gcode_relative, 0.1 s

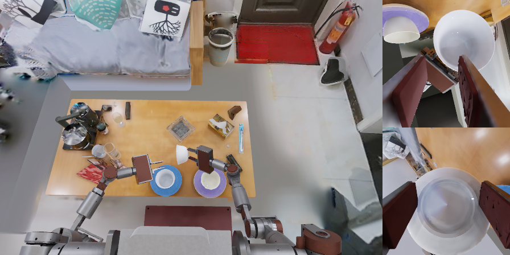R 547 -16 170, 46 78 -42, -59 -8 -80, 54. L 465 148 206, 34 -86 -38, 94 27 22, 26. Camera 42 -49 1547, 44 2 -90, 1 -100 -2

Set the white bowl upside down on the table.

T1 G91 G1 X1.4 Y1.9 Z-2.9 A-4.1 B-2.6 C3.1 S36.1
T2 G91 G1 X-2.3 Y12.5 Z3.7 A0.0 B0.0 C0.0 S25.8
